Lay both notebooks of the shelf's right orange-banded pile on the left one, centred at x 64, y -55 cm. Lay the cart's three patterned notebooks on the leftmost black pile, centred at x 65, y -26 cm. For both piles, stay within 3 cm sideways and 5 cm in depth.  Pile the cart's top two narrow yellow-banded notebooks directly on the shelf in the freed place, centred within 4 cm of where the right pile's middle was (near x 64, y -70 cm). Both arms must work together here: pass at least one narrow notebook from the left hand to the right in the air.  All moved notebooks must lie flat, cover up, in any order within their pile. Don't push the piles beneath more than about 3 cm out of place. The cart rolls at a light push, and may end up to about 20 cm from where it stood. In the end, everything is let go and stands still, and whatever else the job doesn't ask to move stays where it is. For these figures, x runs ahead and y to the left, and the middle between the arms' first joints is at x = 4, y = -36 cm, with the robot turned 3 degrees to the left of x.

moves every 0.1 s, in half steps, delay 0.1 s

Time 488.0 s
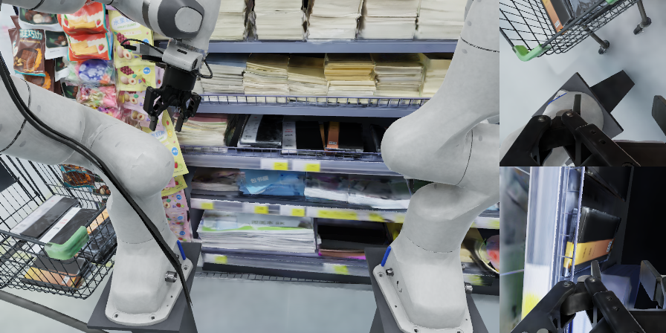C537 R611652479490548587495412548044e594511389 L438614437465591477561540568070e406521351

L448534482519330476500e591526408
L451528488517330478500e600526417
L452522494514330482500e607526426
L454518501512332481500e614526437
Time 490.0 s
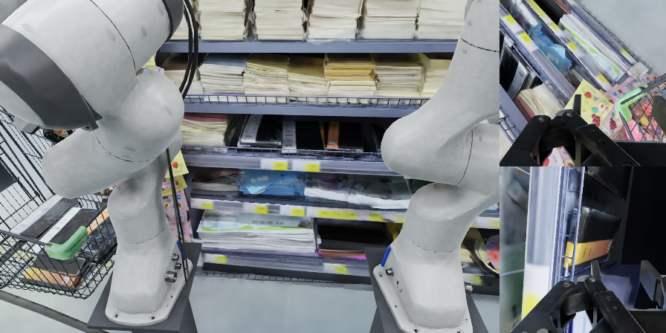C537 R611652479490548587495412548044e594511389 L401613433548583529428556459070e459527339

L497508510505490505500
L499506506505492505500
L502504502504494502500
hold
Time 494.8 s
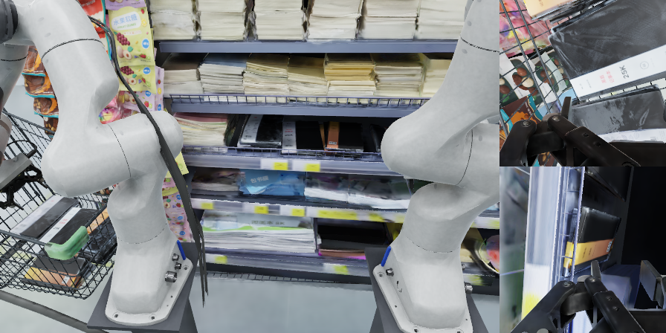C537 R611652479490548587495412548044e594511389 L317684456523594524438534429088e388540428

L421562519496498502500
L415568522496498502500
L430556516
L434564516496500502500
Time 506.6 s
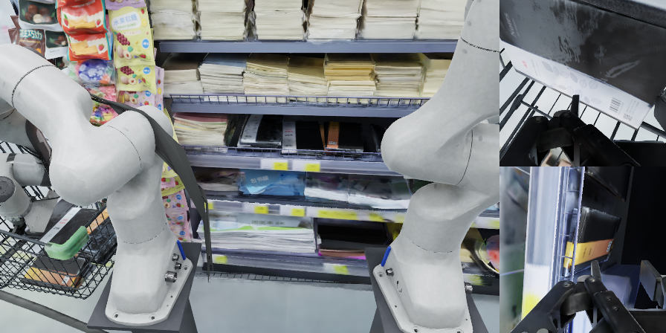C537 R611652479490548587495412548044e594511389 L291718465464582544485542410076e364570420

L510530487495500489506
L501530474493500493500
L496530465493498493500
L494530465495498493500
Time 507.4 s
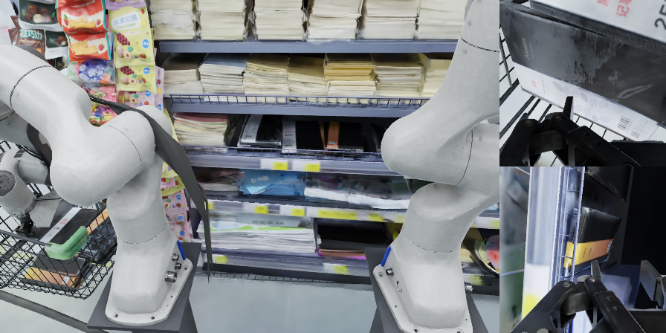C537 R611652479490548587495412548044e594511389 L297719468471585543488541410085e364570420

L481526470
L481526470
L481526470
L481526472
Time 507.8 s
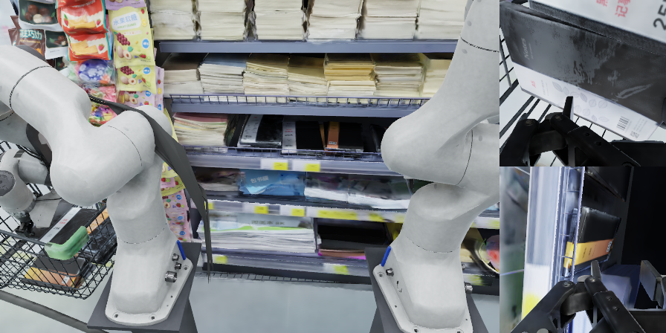C537 R611652479490548587495412548044e594511389 L297719467471586543488541410085e363570419

L483526476
L488524480
L491516495
L493498511
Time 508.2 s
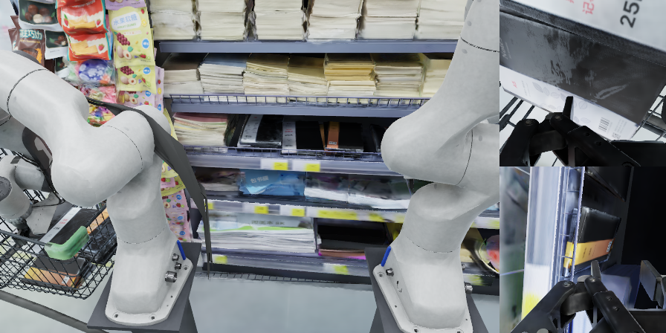C537 R611652479490548587495412548044e594511389 L296723462472587541489540409084e362573417

L492486517
L496482516
L501484510
L506488503
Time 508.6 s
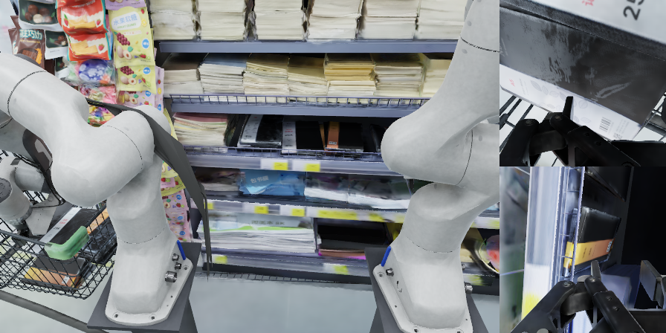C537 R611652479490548587495412548044e594511389 L294723464471586542489540409084e361575417

L506490499
L505492495
L505494495
L507496493
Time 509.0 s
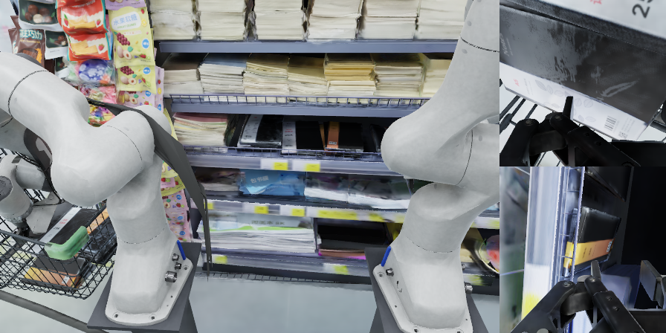C537 R611652479490548587495412548044e594511389 L294723465471586541488540409084e362574418

L507496493
L505498495
L502498496
hold
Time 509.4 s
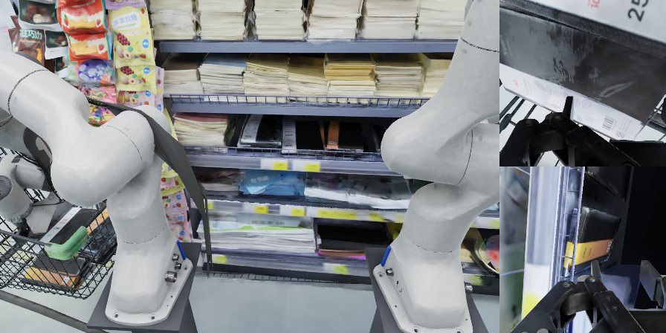C537 R611652479490548587495412548044e594511389 L295722464471587541488539409084e362573418

hold
hold
L500500504
L500500504
L500500504
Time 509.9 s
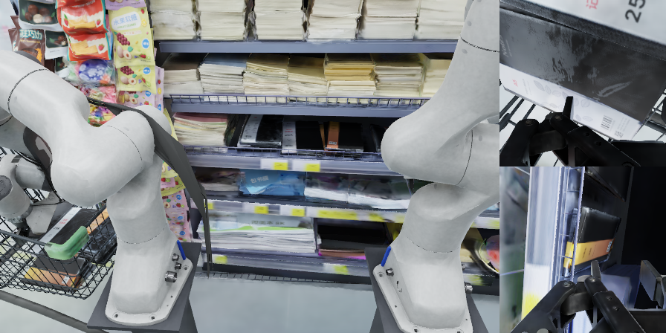C537 R611652479490548587495412548044e594511389 L295722463471587541489539409084e362573418

hold
hold
hold
hold
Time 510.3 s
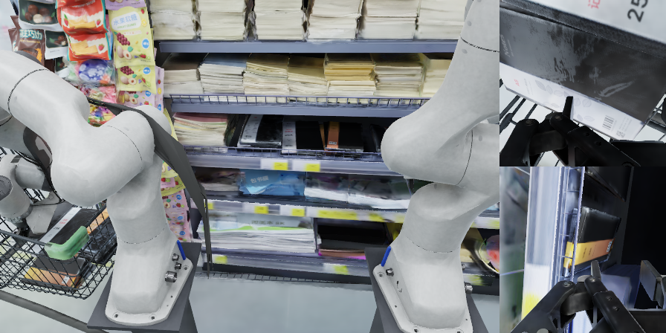C537 R611652479490548587495412548044e594511389 L295722464471586541488540409084e362573418

L502500504
L503500506
L505500513
L506500517
L504500517500500500494
L502500514500500500494
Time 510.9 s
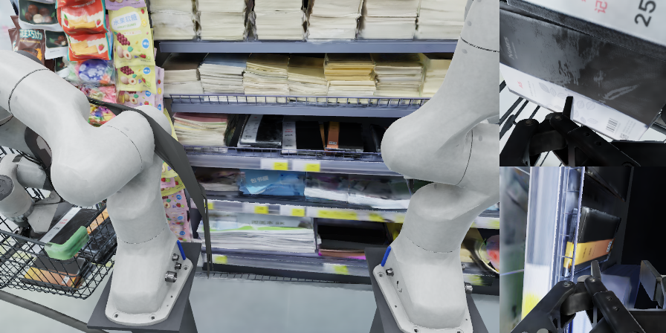C537 R611652479490548587495412548044e594511389 L296722465471586542488540409084e362573418

L502498514500500500494
L506498521
L502494520
L500490520
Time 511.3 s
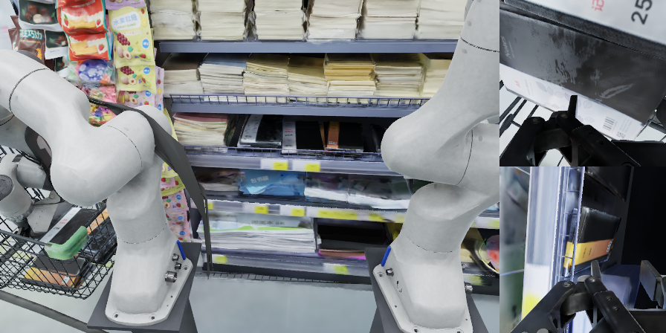C537 R611652479490548587495412548044e594511389 L295722464471586541488539409077e362573419

L497484522
L495478522
L495472522
L496468520
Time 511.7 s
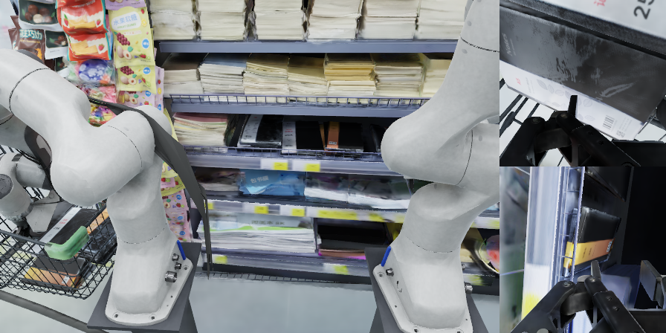C537 R611652479490548587495412548044e594511389 L295721465470586541488539409077e362572419

L500466518
L504464517
L506464515500498496495
L509462513500498496495
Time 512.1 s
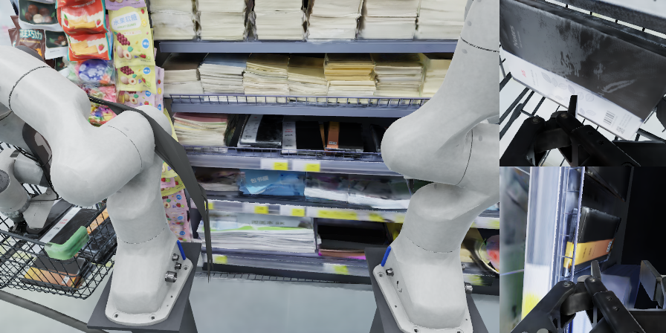C537 R611652479490548587495412548044e594511389 L293717466470586542486539409077e363570418

L511466513503498494500
L514468516503498494500
L514476514503496494500
L514482514503496494500
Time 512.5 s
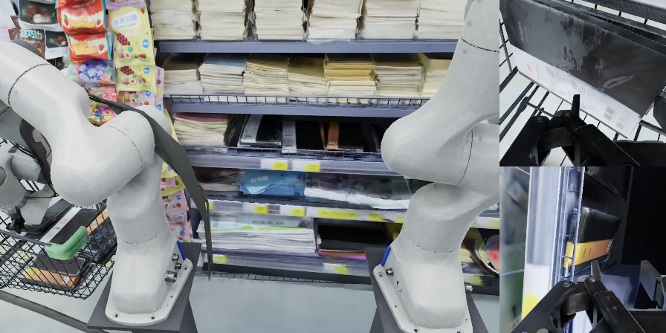C537 R611652479490548587495412548044e594511389 L293713466470586542486539409072e364567418

L511490509501496494500
L506496503500496496500
hold
hold
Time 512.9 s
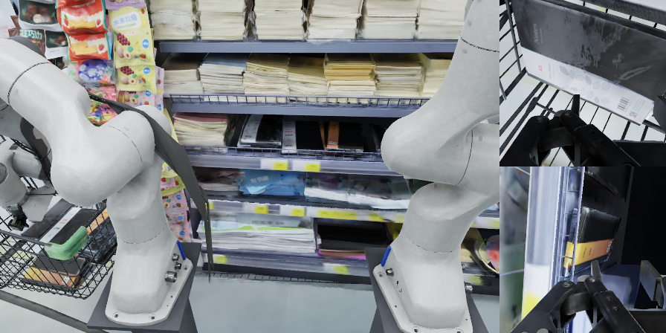C537 R611652479490548587495412548044e594511389 L294711467470585543486540410072e364565418

hold
hold
hold
hold
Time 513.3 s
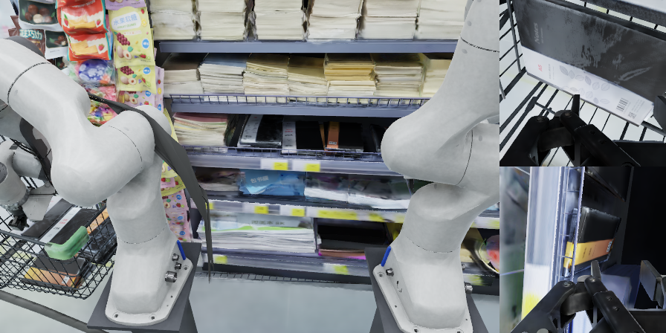C537 R611652479490548587495412548044e594511389 L295711467471586542488541409072e364565417

hold
hold
hold
L494494497503488492500
L491488493508474487500
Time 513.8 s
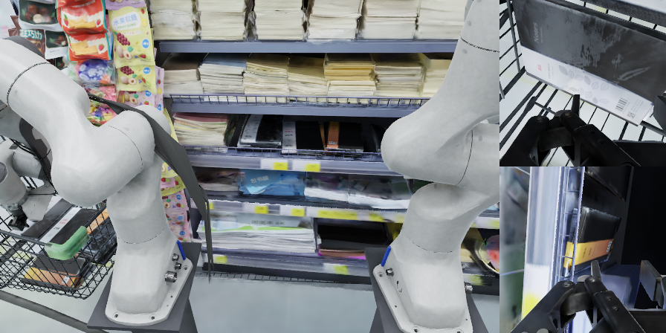C537 R611652479490548587495412548044e594511389 L295711467471586542488540409072e364565417

L485488488508464481493
L484490484507458479493
L484498480501458476494
L490508483498466480500
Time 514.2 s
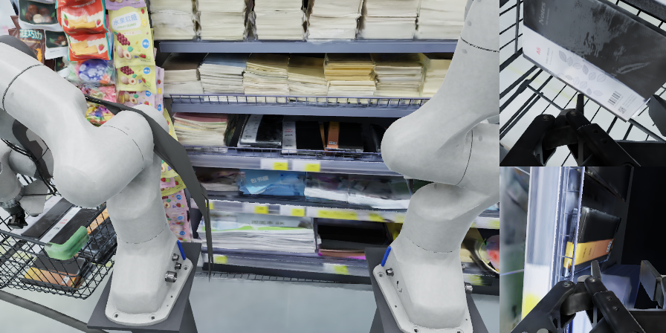C537 R611652479490548587495412548044e594511389 L293708465472588539507543410065e362565413

L496518485494470479500
L500528482491466477500e530498566
L503532478487462472500
L505528478486460468500e566500621
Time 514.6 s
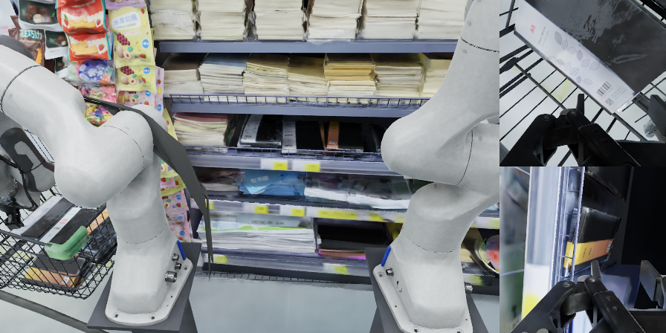C537 R611652479490548587495412548044e594511389 L290708463474590535523541412064e362565412

L503518478484458468500
L497508477484456468500
L495506475483458470500
L491510473485460470500
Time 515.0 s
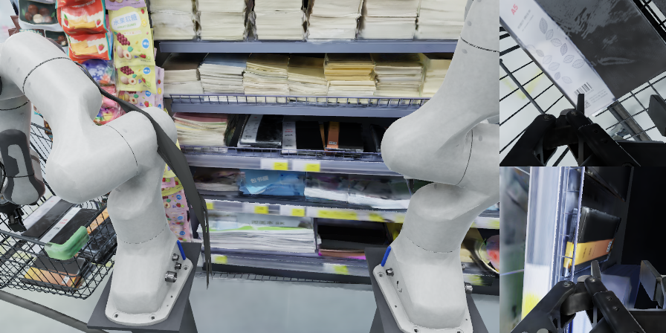C537 R611652479490548587495412548044e594511389 L290712460483596522549528417064e371565428

L485516472485460470500
L481522474483460470500
L476526479483462472500
L476528485483464474500
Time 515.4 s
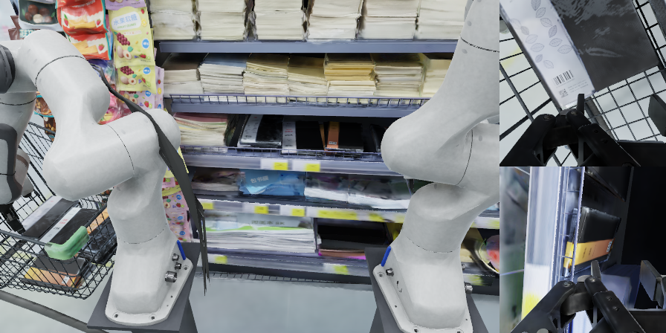C537 R611652479490548587495412548044e594511389 L291712454496599514569513429064e374567434

L475528489485470476500
L477526493486476480500
L476526495488478482500
L476524495488478482500
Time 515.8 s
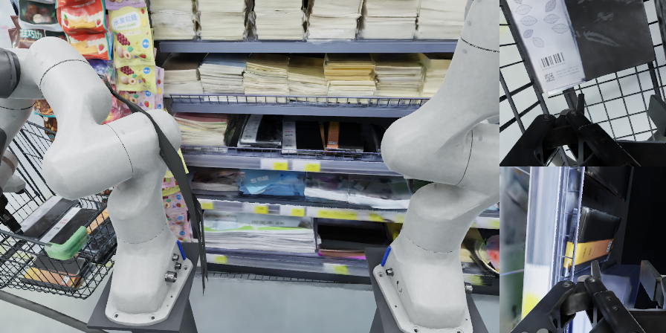C537 R611652479490548587495412548044e594511389 L289714451506599508582499442064e373572435

L478522495488478480500
L480518500491486487500
L481516504495494493500
L483514508
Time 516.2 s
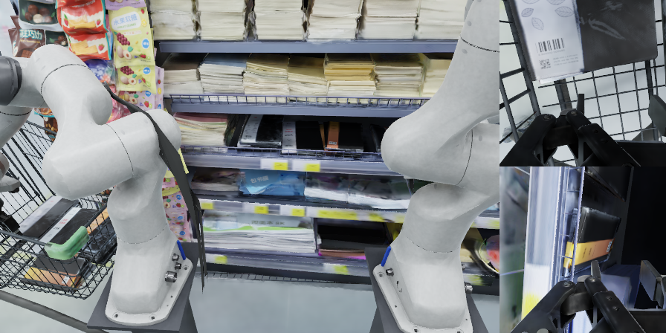C537 R611652479490548587495412548044e594511389 L288716449514599505587490452064e372577435

L487510509
L489508509
L489506509
L489506507
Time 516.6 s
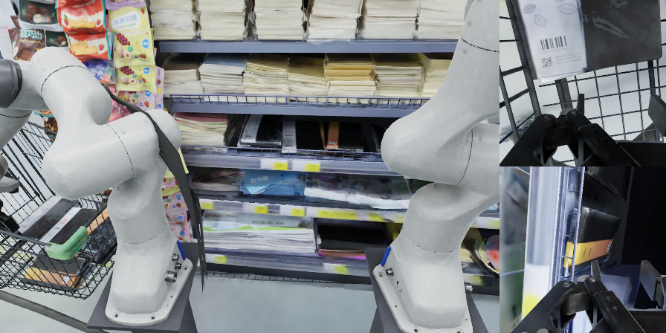C537 R611652479490548587495412548044e594511389 L288716449514599504588489453064e372579435

L491504507
L495504505
hold
hold
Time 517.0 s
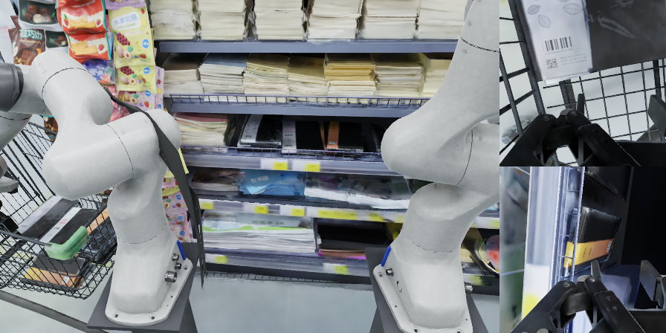C537 R611652479490548587495412548044e594511389 L286717450515599504587489452064e371581435

hold
L502496500
L502496498
L502496498
L504498498
L504498500
L504498500
L504498500
L508512501
L510526501500498498500
L510528501
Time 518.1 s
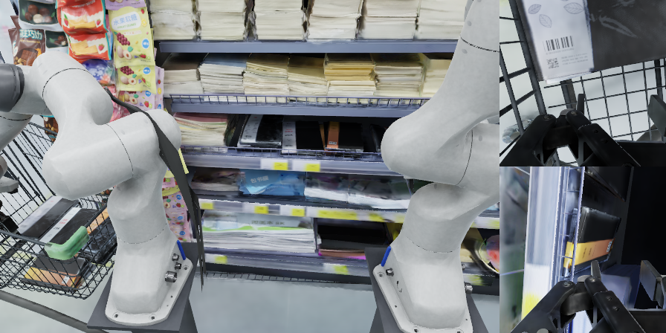C537 R611652479490548587495412548044e594511389 L286718450515599503587489452064e371582435

L508534501
L505536505502498500500
L501534508
L497532510
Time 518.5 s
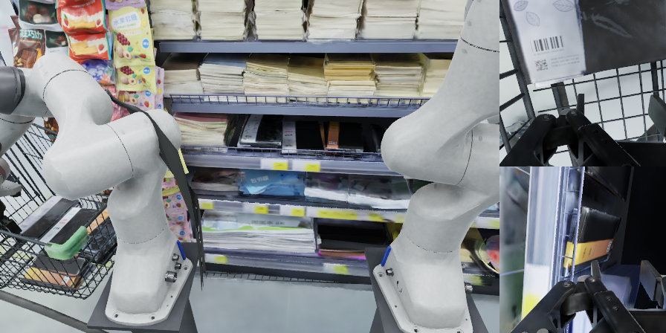C537 R611652479490548587495412548044e594511389 L289721449516599502587487453064e371583435

L493530511
L489530511504498504500
L487526511503498506500
L485526510503498506500
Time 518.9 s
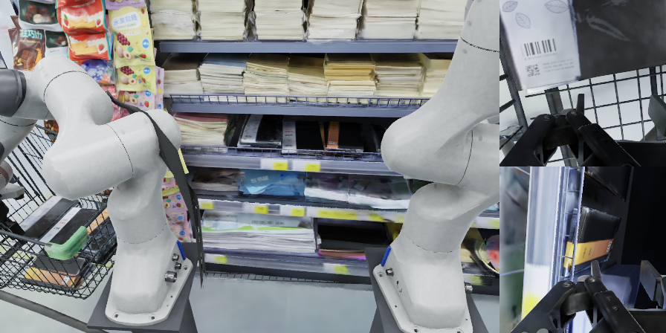C537 R611652479490548587495412548044e594511389 L290724449517598502587486453064e371585435

L485526510503498506500
L485522510503498506500
L485520510504500504500
L483516510
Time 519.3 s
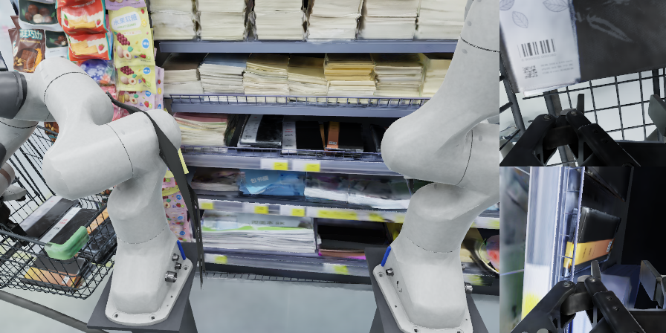C537 R611652479490548587495412548044e594511389 L291726449517599502587486453064e371586436

L482514512504500504500
L483512510
L485512508
L485510506
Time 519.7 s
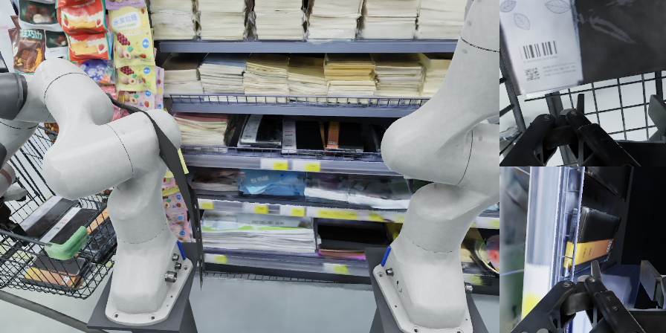C537 R611652479490548587495412548044e594511389 L290726450517599502587486453064e371587435

L489508505
L494506503
L496502502
hold
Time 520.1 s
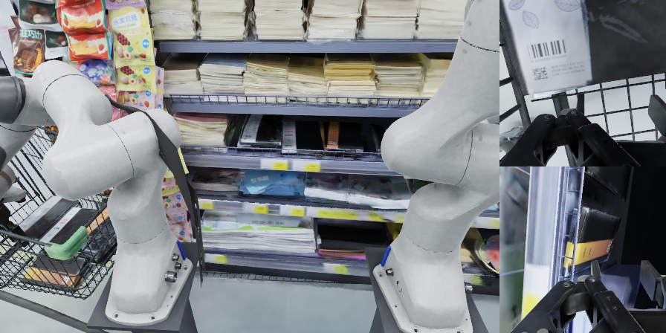C537 R611652479490548587495412548044e594511389 L289728450515599504588488453064e370588435

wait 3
L504498498
L504498498
L504498498
L504498498
L502498498
L505498505
L509498511
L510498517
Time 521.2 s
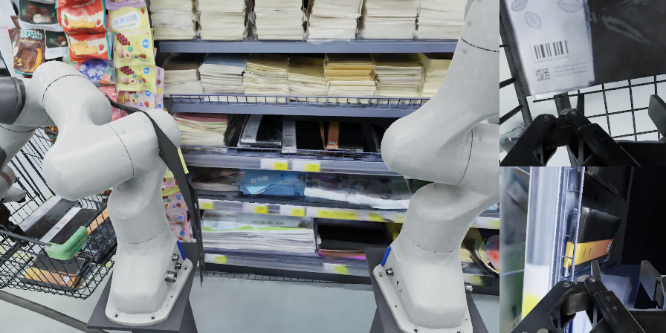C537 R611652479490548587495412548044e594511389 L288728451515599504588489453064e370589434

L509498523
L505500523
L507500527
L505502525
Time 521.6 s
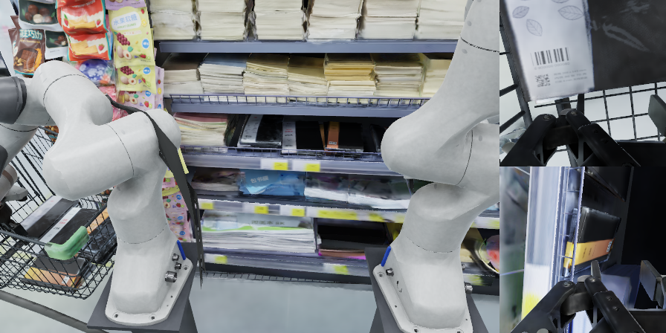C537 R611652479490548587495412548044e594511389 L289728452515599504588489454064e371589435

L505504525
L507504529
L506504531
L508506531
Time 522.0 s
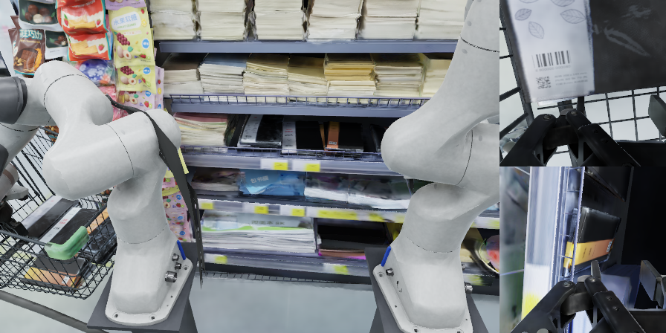C537 R611652479490548587495412548044e594511389 L288728454514599504588489455064e371589435

L509504529
L511504527
L511504527
L513504526
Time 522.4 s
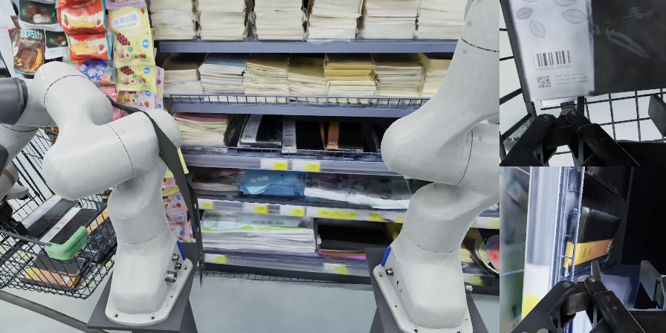C537 R611652479490548587495412548044e594511389 L288728454514599504589489455064e371589435

L513504526
L513504526
L513504526
L513504526
L513504526
L513504526
L513504526
L513504526
L513504526
L513500526
L513496526
L513492528
L511488527
L511484527504502498500
L511480527506502499500
L511480527514500502500
L511478529522498505500
L511478529532498506500
L513476530537498508500
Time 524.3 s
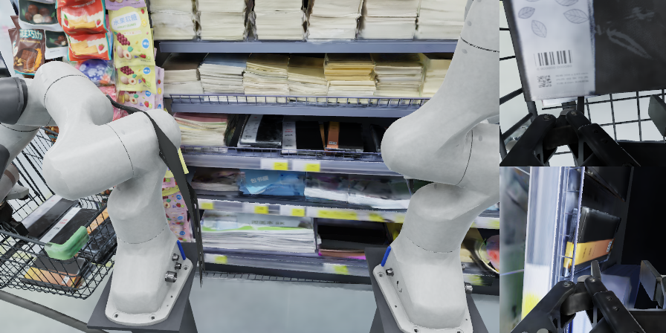C537 R611652479490548587495412548044e594511389 L288728454512599506589492456064e371589435

L512476532541496509500
L512474532541496507500
L515472530534498504500
L513470528526502503500
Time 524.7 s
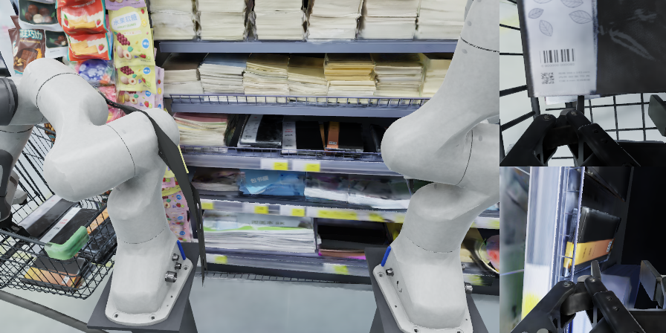C537 R611652479490548587495412548044e594511389 L287729455508598519591501459064e368586432

L513468526518504502500
L513470524514504502500
L515472524510504501500
L516474522510504501500
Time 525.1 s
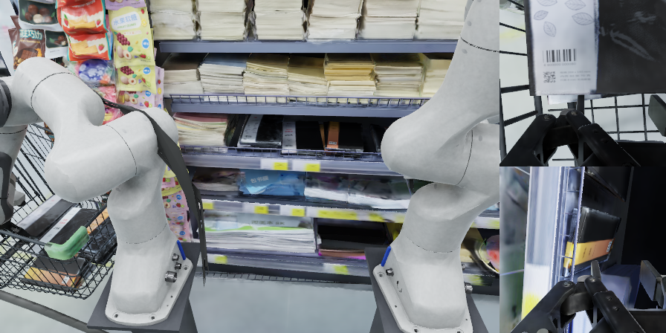C537 R611652479490548587495412548044e594511389 L287728456506596527592505460064e366584429

L516478522508506501500
L518484520506506499500
L520492516504504496500
L520498515504504496500
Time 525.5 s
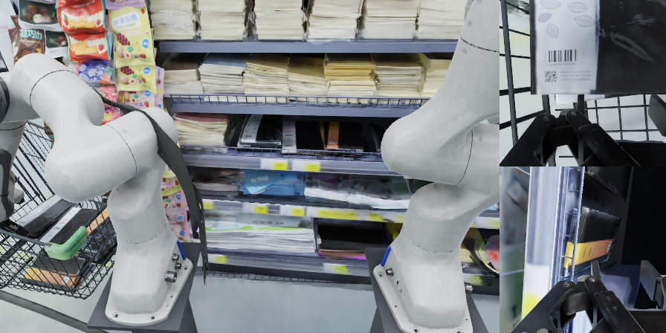C537 R611652479490548587495412548044e594511389 L286725457505596529591508460064e367581429

L522502515504504496500
L523504513504504496500
L523504513502504496500
L523504513503504494500
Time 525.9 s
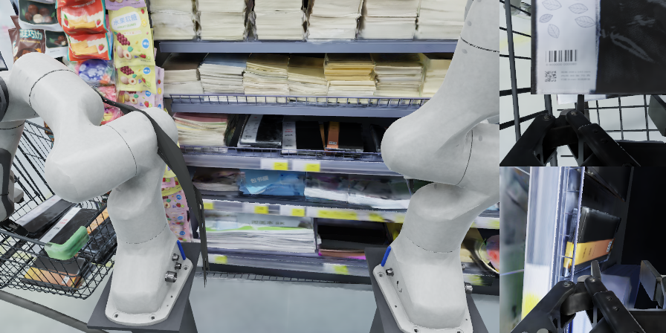C537 R611652479490548587495412548044e594511389 L286724457504596529591508460064e367581428

L523504513503504494500
L523504513503504494500
L523504513503504494500
L523504513503504494500
L522506515504502498500
L524508515506498501500
L524508517507496505500
L524508517509496505500
L524506519508492503500
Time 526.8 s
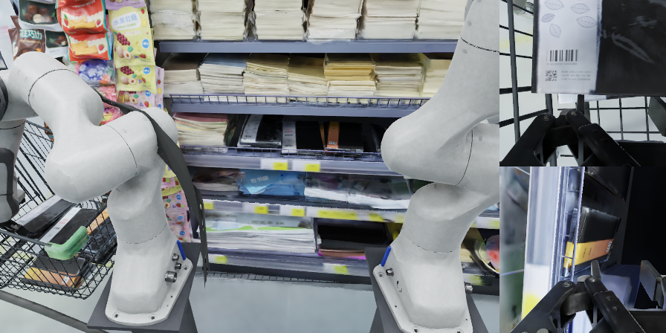C537 R611652479490548587495412548044e594511389 L286725457500595531592512463064e367580428

L524504519506488499500
L526500515504486496500
L527498511504484496500
L529494509504480496500
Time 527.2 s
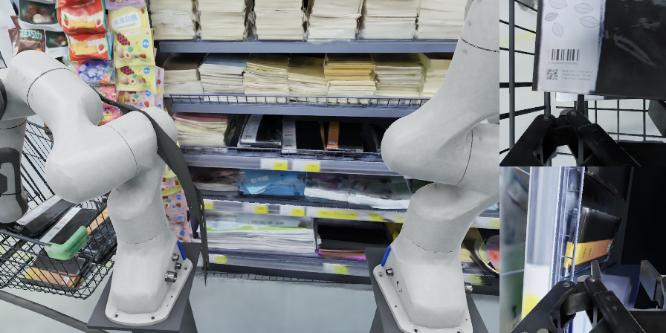C537 R611652479490548587495412548044e594511389 L287725457496595532594514468064e367579428

L529490509504480496500
L527490511505484495500
L525488513505486495500
L525486513505484495500
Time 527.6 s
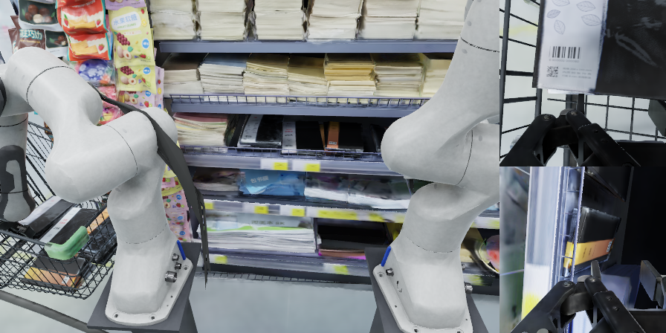C537 R611652479490548587495412548044e594511389 L290725455494594532596515476064e367576428

L523488513504484496500
L521488513506486497500
L518488514507488495500
L514490516507492495500
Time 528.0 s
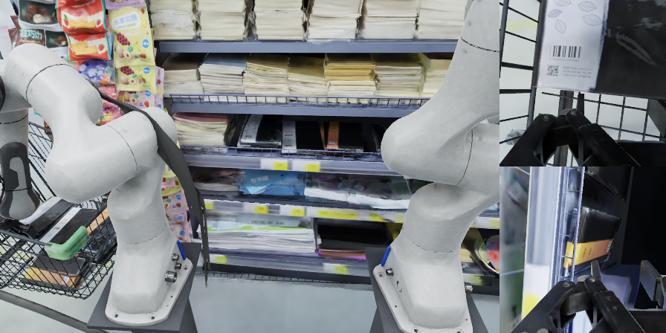C537 R611652479490548587495412548044e594511389 L292724454492594532597515481064e368574428

L510492517506494497500
L506494519506494497500
L506496519504496496500
L504498521504496496500
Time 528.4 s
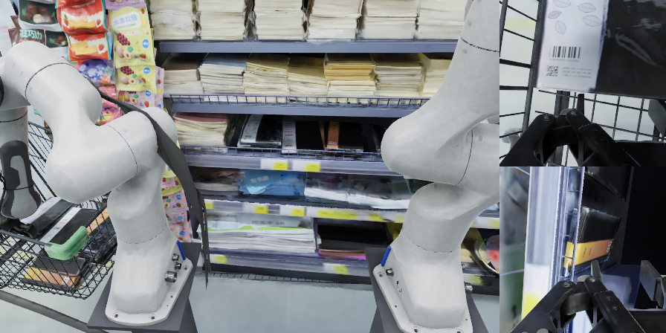C537 R611652479490548587495412548044e594511389 L293723454492594533597514483064e368572428

L504498521504496496500
L504498521504496496500
L504498521504496496500
L504498521504496496500
L504498521504496496500
L504498521504496496500
L504498521504496496500
L504498521504496496500
L501492522504494498500
L501484522506492501500
L497468526508488503510
L492456529511486505510
L490444537515490506513
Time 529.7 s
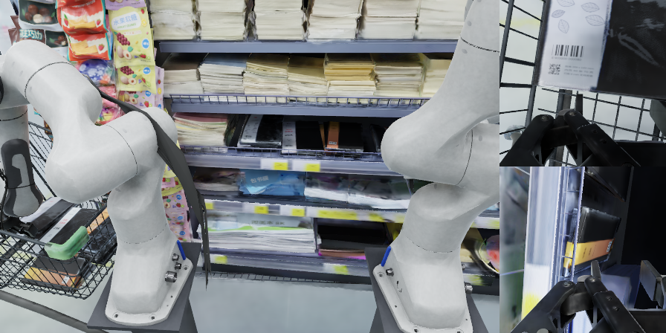C537 R611652479490548587495412548044e594511389 L292721454489594533598516486071e368571427

L491438541517494506505
L492434549517502508507
L496434554517510510500
L501438557515520512500
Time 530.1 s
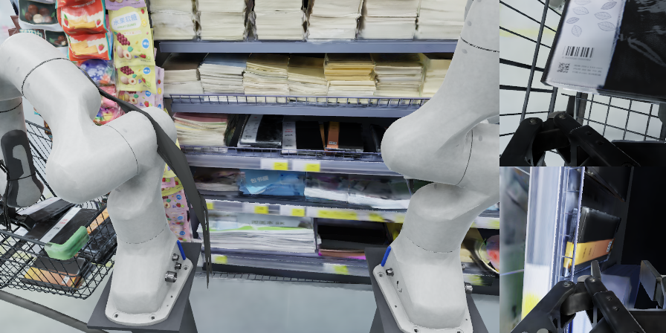C537 R611652479490548587495412548044e594511389 L290712458484591538597522487082e369565425

L503444547511528513500
L504452531506536515500
L509462525504542517500
L514470518502546518500
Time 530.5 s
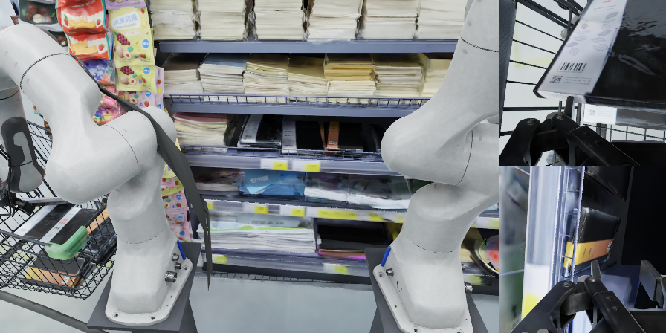C537 R611652479490548587495412548044e594511389 L289702468482587545592532475083e371559424

L515476512500546518500
L513482506498546520494
L510486499497544522494
L509486495497544524492
